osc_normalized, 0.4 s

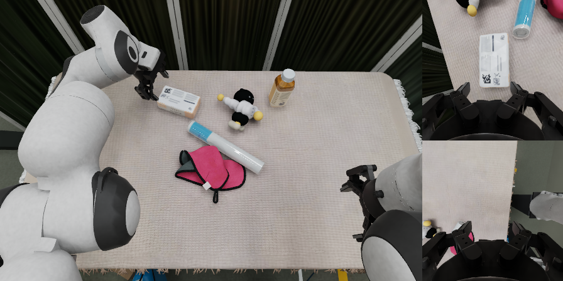R 319 -253 295, -3 -2 -100, -100 -2 3, 85. L 788 193 79, 3 -33 -94, -92 37 -16, 85. Camera 258 39 812, 40 -2 -92, -3 -100 1

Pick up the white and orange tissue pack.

[0.000, 0.000, 0.000, 0.000, 0.000, 0.000, -1.00, 0.000, -0.002, 0.001, -0.001, 0.003, -0.001, -1.00]
